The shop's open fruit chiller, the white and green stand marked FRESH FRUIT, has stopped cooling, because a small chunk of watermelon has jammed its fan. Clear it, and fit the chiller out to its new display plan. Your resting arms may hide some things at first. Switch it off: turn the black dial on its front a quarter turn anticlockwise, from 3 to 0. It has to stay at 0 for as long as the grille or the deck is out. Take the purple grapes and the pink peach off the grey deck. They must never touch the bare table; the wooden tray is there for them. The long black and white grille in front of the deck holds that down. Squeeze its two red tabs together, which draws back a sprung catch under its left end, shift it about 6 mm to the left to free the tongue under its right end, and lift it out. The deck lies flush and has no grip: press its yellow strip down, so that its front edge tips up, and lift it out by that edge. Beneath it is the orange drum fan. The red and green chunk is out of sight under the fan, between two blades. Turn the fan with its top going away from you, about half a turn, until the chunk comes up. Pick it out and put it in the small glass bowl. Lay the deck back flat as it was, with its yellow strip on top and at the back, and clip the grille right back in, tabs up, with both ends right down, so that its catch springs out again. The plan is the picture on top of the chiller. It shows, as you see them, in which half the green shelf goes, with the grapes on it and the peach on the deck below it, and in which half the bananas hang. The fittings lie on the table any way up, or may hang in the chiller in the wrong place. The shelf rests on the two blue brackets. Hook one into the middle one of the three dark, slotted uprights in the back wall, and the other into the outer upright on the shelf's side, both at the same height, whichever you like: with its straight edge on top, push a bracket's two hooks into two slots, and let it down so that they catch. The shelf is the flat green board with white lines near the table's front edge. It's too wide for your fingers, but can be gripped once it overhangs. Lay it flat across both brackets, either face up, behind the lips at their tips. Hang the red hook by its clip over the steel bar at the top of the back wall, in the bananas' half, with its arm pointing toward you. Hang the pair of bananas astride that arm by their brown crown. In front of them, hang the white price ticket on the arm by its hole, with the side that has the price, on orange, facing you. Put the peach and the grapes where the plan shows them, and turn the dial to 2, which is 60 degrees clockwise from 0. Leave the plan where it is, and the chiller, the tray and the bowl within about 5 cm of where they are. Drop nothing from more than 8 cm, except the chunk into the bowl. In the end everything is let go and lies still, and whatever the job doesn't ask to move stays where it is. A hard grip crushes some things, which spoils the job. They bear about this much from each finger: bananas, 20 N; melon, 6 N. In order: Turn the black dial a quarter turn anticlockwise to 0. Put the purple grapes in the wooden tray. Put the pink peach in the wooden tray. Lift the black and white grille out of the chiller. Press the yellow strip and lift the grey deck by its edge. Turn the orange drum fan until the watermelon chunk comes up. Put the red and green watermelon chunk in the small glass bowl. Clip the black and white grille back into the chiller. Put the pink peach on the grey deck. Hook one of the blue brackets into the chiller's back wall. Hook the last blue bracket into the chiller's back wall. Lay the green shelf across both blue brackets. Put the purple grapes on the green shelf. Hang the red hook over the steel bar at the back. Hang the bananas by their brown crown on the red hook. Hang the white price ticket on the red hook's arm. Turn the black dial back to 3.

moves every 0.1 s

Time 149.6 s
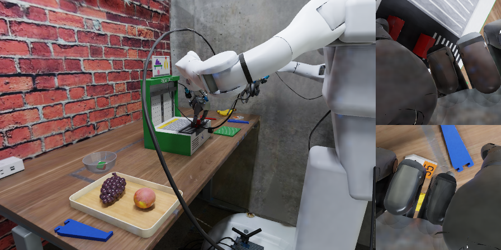C517 R596571611477594473506474404046e693523554 L509578515457589517538500592066e526513400

L501500498500500500513
hold
hold
L502501499
L501491499
L501481499
